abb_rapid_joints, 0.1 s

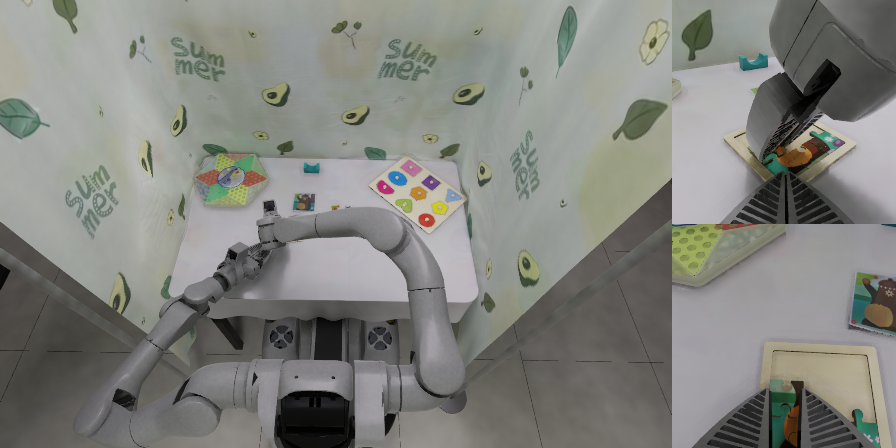R joints 25 5 -118 -85 164 -3 -56, 571 186 24, 54 12 -83, 22 -97 0, 22. L joints 123 61 -21 -133 -59 25 -2, 518 203 19, 78 -46 -42, -50 -86 0, 0. Camera -153 -44 1177, 55 2 -84, 2 -100 -1
T_ROB_R: MoveAbsJ [24.5,5.0,-117.8,-85.3,163.9,-2.8,-56.2], vmax, fine, tool0;
T_ROB_R: g_MoveTo 21.9;
T_ROB_L: MoveAbsJ [123.3,61.3,-20.9,-133.2,-58.7,24.9,-2.1], vmax, fine, tool0;
T_ROB_L: g_MoveTo 0.0;

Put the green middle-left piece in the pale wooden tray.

T_ROB_R: MoveAbsJ [24.5,5.0,-117.8,-85.3,164.0,-2.7,-56.3], vmax, fine, tool0;
T_ROB_R: g_MoveTo 19.2;
